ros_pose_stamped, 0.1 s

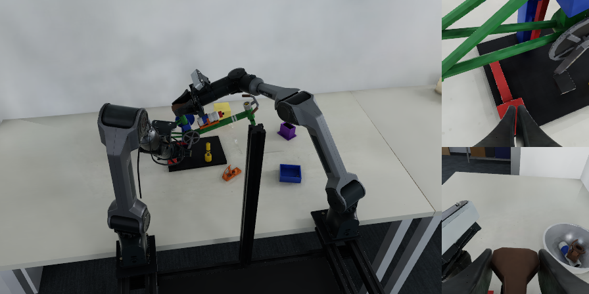R 402 136 217, -5 93 -37, 100 6 0, 37. L 339 171 82, 63 -22 -74, -33 -94 0, 0. Camera -688 184 1000, 74 -13 -66, -16 -99 2
right_pose: {position: {x: 0.4024, y: 0.1365, z: 0.2174}, orientation: {x: -0.568, y: -0.602, z: -0.386, w: 0.407}}
right_gripper: {position: 0.0373}
left_pose: {position: {x: 0.3391, y: 0.1712, z: 0.0823}, orientation: {x: 0.920, y: -0.158, z: 0.355, w: 0.061}}
left_gripper: {position: 0.0000}

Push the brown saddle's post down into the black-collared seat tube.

right_pose: {position: {x: 0.4024, y: 0.1356, z: 0.2163}, orientation: {x: -0.569, y: -0.603, z: -0.383, w: 0.406}}
right_gripper: {position: 0.0544}
left_pose: {position: {x: 0.3391, y: 0.1712, z: 0.0822}, orientation: {x: 0.919, y: -0.157, z: 0.355, w: 0.062}}
